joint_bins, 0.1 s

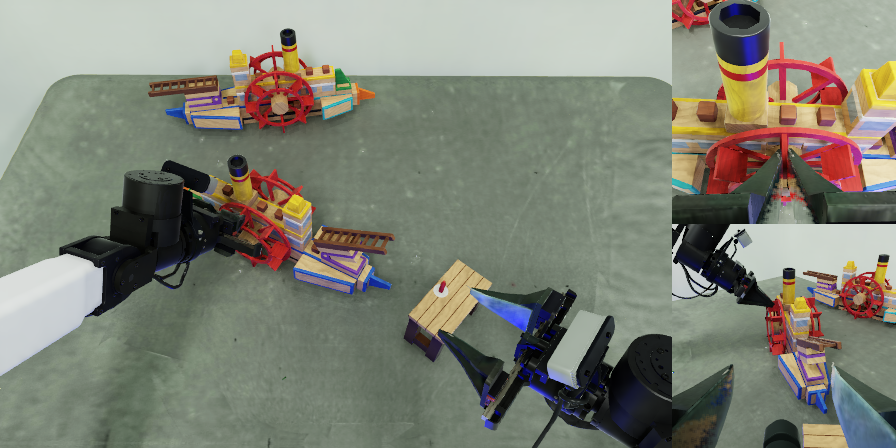R joints 15 27 19 -2 -35 -6, 217 -145 220, 63 76 -18, 77 -64 -1, 59. L joints -19 89 53 -2 8 3, 408 136 127, 67 -39 -62, -45 -89 7, 3. Camera -7 -8 715, 57 0 -82, 1 -100 0

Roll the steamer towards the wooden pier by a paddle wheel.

128 128 128 128 128 128 174 124 128 127 130 121 130 0
